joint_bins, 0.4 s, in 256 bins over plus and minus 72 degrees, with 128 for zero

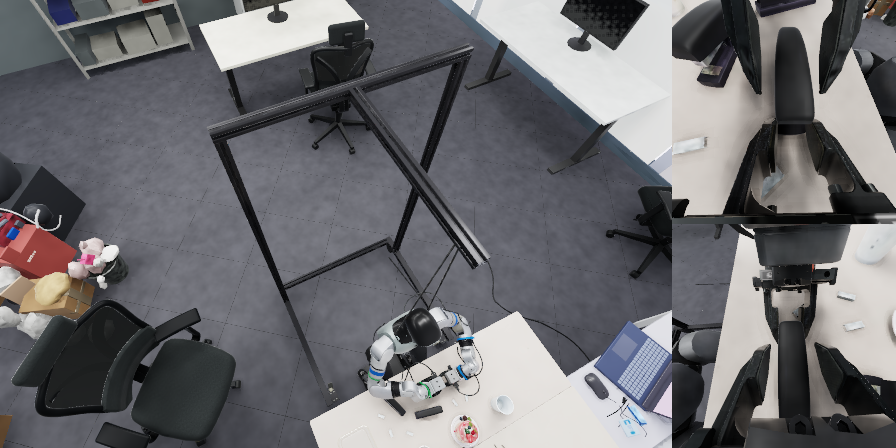R joints -40 -30 41 -23 20 56 40, 229 47 48, 6 76 -65, 100 -8 -1, 48. L joints -26 45 -26 1 -9 9 -72, 231 77 13, -7 -76 -65, -100 8 1, 31. Camera 138 -433 1800, -44 23 -87, 47 88 0

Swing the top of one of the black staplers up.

128 128 128 129 128 128 128 150 128 128 128 128 128 128 128 57
